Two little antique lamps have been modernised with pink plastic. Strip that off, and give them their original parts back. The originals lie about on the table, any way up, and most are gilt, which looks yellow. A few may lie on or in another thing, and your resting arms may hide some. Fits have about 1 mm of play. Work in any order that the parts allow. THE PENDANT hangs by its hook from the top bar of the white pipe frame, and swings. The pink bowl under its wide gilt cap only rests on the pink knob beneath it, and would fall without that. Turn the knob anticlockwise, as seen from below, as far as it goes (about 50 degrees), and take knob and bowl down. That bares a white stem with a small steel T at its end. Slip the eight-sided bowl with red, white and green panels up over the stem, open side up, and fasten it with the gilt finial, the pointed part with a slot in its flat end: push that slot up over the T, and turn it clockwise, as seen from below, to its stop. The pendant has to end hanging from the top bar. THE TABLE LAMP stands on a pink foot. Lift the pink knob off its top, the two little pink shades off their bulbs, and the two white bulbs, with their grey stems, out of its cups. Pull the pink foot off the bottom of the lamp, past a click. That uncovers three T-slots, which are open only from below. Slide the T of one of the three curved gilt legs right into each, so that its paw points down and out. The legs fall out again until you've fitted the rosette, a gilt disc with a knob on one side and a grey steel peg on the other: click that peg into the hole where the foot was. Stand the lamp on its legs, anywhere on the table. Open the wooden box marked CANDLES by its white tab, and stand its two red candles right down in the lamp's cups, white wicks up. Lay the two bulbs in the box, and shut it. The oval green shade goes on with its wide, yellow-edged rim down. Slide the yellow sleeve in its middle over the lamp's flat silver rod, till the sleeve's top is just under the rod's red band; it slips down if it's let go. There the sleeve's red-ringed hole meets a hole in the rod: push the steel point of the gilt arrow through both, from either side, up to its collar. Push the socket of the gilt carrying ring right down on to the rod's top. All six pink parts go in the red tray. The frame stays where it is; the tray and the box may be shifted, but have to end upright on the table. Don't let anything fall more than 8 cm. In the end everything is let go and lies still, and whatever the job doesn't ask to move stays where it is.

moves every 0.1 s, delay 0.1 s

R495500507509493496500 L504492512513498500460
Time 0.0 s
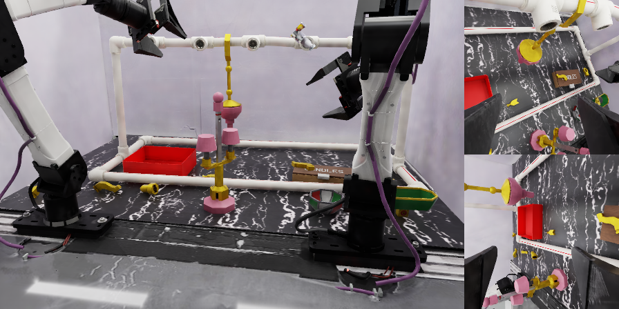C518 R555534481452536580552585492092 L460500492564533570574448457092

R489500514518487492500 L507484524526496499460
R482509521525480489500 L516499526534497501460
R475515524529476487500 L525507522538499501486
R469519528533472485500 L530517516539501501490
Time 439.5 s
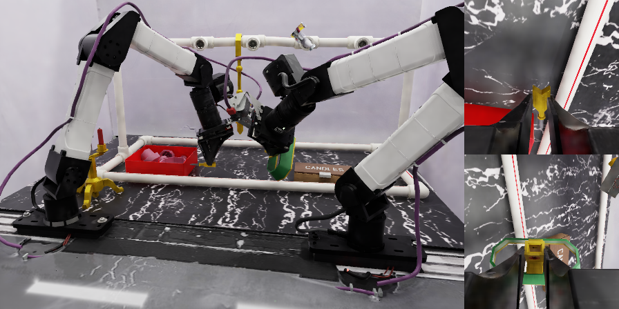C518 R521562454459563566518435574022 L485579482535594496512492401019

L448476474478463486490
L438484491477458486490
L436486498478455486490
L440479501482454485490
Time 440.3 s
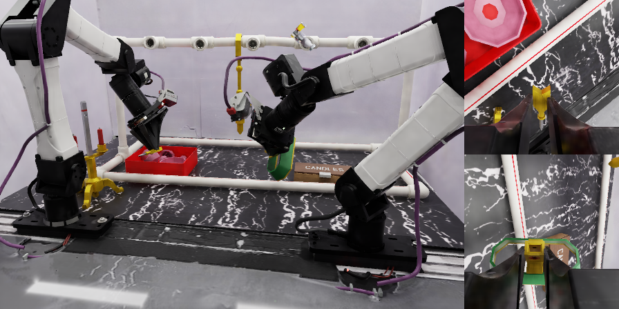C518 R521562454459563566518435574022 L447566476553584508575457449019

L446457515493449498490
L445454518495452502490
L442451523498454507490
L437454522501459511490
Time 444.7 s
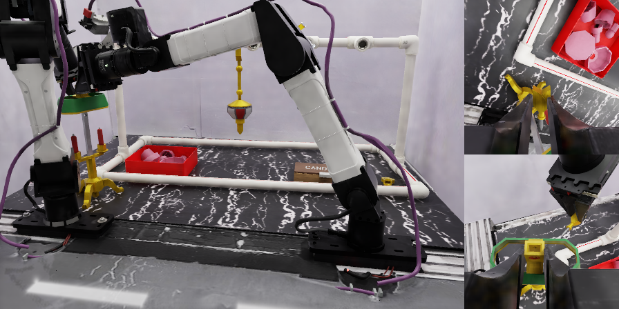C518 R410524455413515547547499588022 L399540487511590542590473534020

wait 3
R500501500
R500502499
R500503499500500499490
R500504499
R500503500
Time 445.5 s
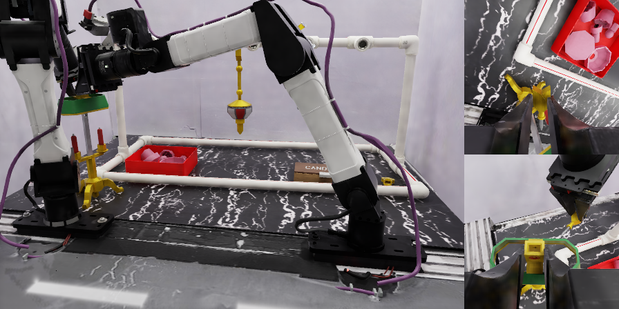C518 R410525455413515547547499588022 L399540487511590542590473534020

R500504500
R500506500500500498490
R499507500
R499506500
R499506500
R499506500
R499506500
R499506500
R499505500
R499505500
R499505500
R499505500
R499505500
R499505500
R499505500
R499505500
R499504500
R499504500
R499504500
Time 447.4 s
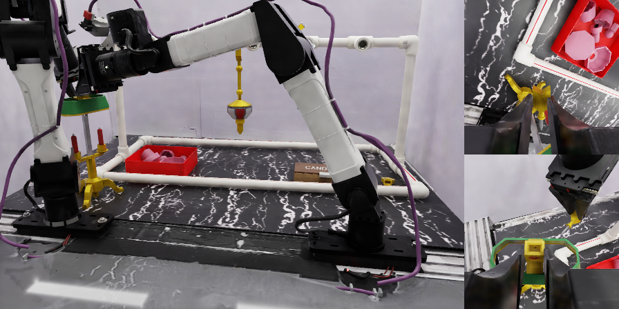C518 R410525455413516547548498588022 L399540487511590542590473534020

R499503500
R499503500
R499503500
R499502500
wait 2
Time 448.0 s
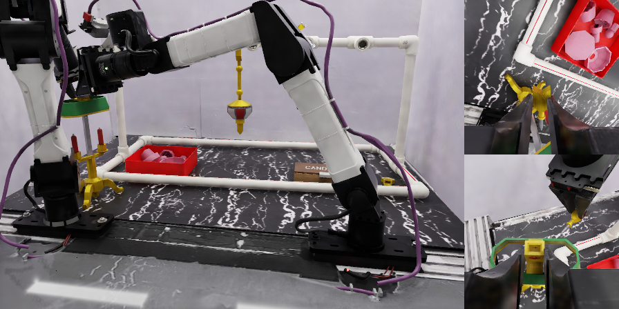C518 R410526455414517547548498588022 L399540487511590542590473534020

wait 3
R500500499
R499501499
R499502500
R499503500499500500490
R499505500
R499507500
R499510500
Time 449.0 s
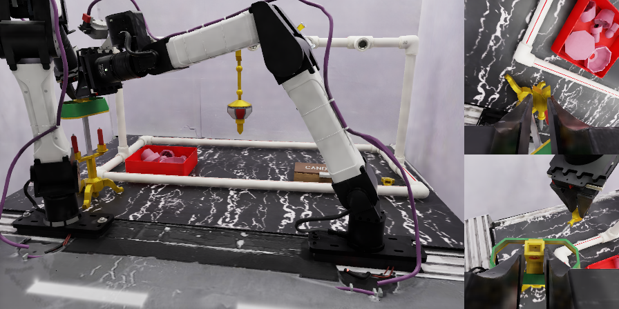C518 R410527455414517547548498588022 L399540487511590542590473534020

R499512500
R500514500
R500514500
R499514500
